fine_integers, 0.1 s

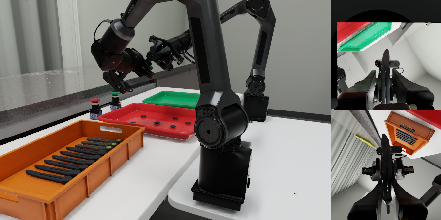R 304 -33 235, 28 93 -23, -84 12 -53, 12. L 322 -16 204, 4 -96 -27, 84 -12 53, 31. Camera -89 745 293, 39 -88 -27, -91 -41 0
30377,-3326,23524,-14684,11005,4951,1223,32208,-1632,20376,16523,9291,-6535,3143

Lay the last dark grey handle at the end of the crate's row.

30377,-3326,23524,-14684,11005,4951,0,32490,-2012,20480,16537,9283,-6360,3248
